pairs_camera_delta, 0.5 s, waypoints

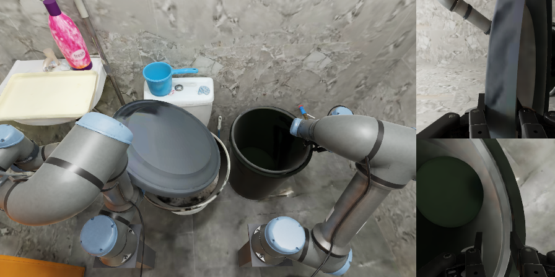R 535 57 1210, -10 51 85, 81 54 -23, 32. L -331 10 806, 96 -22 17, -2 55 83, 28. Camera 1620, 2 -55 -84

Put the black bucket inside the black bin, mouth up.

R: position x=-37 y=-131 z=+47 rotation rx=-2.9 ry=+20.4 rz=+29.7 grip=+1 | L: position x=+0 y=+0 z=+0 grip=-28
